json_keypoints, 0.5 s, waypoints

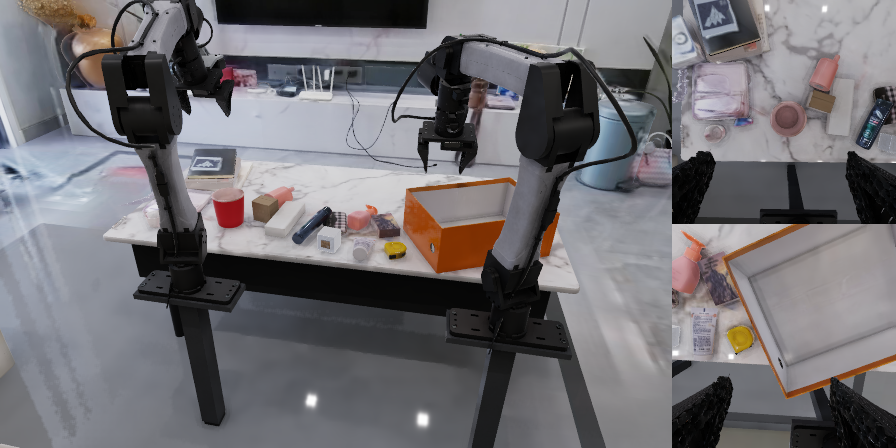R 247 -174 219, 23 2 -97, 4 -100 -1, 69. L 273 357 305, 43 1 -90, 0 -100 -1, 94. Camera -706 -149 602, 85 18 -49, 21 -98 0
{"right": {"points": [218.7, -176.8, 336.1, 244.9, -130.2, 219.9, 248.6, -218.8, 219.0]}, "left": {"points": [221.0, 356.0, 413.3, 273.3, 299.9, 304.8, 272.7, 413.9, 305.5]}}

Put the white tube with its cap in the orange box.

{"right": {"points": [224.3, -15.9, 232.8, 225.7, 27.2, 112.5, 224.5, -60.5, 113.0]}}
